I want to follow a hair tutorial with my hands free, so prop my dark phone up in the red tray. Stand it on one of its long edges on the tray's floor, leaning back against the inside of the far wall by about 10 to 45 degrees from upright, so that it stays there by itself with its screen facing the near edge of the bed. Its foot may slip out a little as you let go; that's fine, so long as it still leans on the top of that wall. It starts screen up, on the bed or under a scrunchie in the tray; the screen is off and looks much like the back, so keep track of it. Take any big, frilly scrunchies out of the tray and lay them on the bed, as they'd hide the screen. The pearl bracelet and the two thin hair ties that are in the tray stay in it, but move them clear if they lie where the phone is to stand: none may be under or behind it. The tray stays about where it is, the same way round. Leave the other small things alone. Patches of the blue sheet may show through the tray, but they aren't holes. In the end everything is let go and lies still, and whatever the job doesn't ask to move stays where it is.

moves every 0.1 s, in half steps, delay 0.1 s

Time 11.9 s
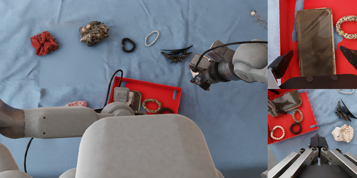C569 R544794368467593518550501587000e625667309 L493833353507595531599497488100e404730314

hold
hold
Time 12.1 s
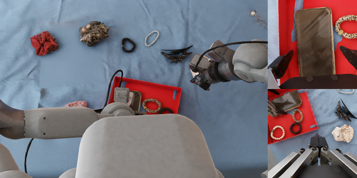C569 R544794368467593518550501587000e625667309 L493833353507595531599497488100e404730314

L498500501502500499460
L498500501502500499460
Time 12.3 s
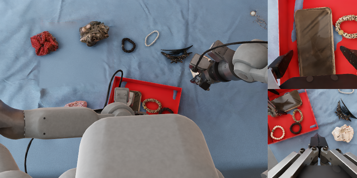C569 R544794368467593518550501587000e625667309 L493833353507595531599497488095e404730314

L499500498500500500460
L500500497500500500460
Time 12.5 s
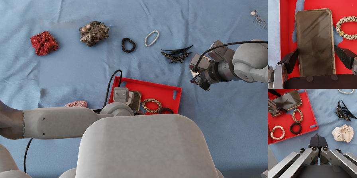C569 R544794368467593518550501587000e625667309 L493833353507595532599497488079e404730313

L502500499500500500460
L502500499500500500460
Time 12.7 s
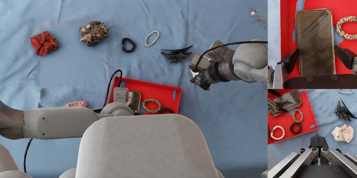C569 R544794368467593518550501587000e625667309 L493833353507595532599497488079e404730313

L502488499
L502476499
